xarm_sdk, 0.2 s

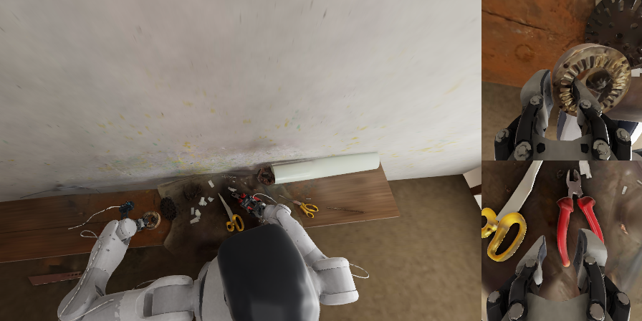R 371 -32 70, 44 53 -73, 78 -63 1, 36. L 331 516 135, 31 -5 -95, 28 -95 14, 24. Camera 66 23 1395, 40 -3 -91, -11 -99 -2
right.set_servo_cartesian([370.7, -31.9, 69.7, 179.4, -43.5, 51.4])
right.set_gripper_position(245)
left.set_servo_cartesian([331.5, 516.2, 134.5, 171.6, -16.0, 18.6])
left.set_gripper_position(164)

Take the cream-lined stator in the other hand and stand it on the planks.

right.set_servo_cartesian([365.8, -36.8, 61.0, 179.7, -42.2, 51.3])
right.set_gripper_position(244)
left.set_servo_cartesian([315.2, 541.2, 114.8, 171.8, -15.6, 22.0])
left.set_gripper_position(0)
